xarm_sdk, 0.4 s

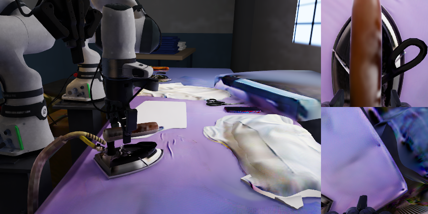R 302 -611 338, 15 -15 -98, -51 -86 5, 0. L 313 -369 87, -1 0 -100, 65 -76 -1, 66. Camera 491 -1085 390, -9 96 -28, 100 9 0
right.set_servo_cartesian([302.0, -610.7, 338.0, 177.0, -11.8, -30.2])
right.set_gripper_position(0)
left.set_servo_cartesian([313.2, -368.7, 86.7, -179.6, 0.6, 40.6])
left.set_gripper_position(631)

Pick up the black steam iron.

right.set_servo_cartesian([301.9, -610.6, 338.0, 177.0, -11.8, -30.2])
right.set_gripper_position(1)
left.set_servo_cartesian([314.2, -369.3, 86.8, -180.0, 0.2, 41.0])
left.set_gripper_position(244)
